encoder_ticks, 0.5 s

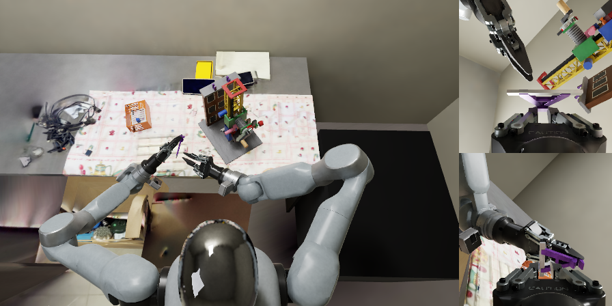R joints 35 60 -103 112 37 6 41, 469 147 202, 53 84 -10, 62 -31 72, 20. L joints 9 -33 59 -77 51 13 -75, 530 163 242, 45 -74 50, 77 3 -64, 16. Camera -1 -19 1221, 43 -1 -90, -2 -100 0
2447,2733,881,3325,2466,2119,2517,20,2146,1673,2724,1174,2626,2201,1196,16

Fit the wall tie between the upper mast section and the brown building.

2432,2771,899,3289,2487,2116,2512,19,2145,1673,2724,1174,2627,2201,1197,0
